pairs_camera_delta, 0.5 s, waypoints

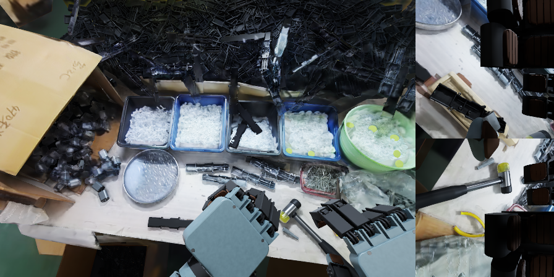R 228 187 376, 2 36 93, -1 93 -36, 47, tips -74 -71 110, -81 -126 117, -60 -143 115, -14 -82 61, 5 -92 53. L 68 166 410, -12 19 97, 45 -86 23, 44, tips -72 76 106, -78 130 113, -55 142 112, -12 83 61, 8 92 53. Camera 534, -2 -44 -90

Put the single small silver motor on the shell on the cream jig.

R: position x=+0 y=+0 z=+0 grip=+4 thumb thumb_x=+0 thumb_y=-1 thumb_z=-1 index index_x=+0 index_y=+0 index_z=+0 middle middle_x=+0 middle_y=+0 middle_z=+0 ring ring_x=+0 ring_y=+0 ring_z=+0 little little_x=+0 little_y=+0 little_z=+0 | L: position x=-4 y=-4 z=-6 rotation rx=+0.5 ry=-0.1 rz=+0.1 grip=+4 thumb thumb_x=+0 thumb_y=+1 thumb_z=-1 index index_x=+0 index_y=+0 index_z=+0 middle middle_x=+0 middle_y=+0 middle_z=+0 ring ring_x=+0 ring_y=+0 ring_z=+0 little little_x=+0 little_y=+0 little_z=+0
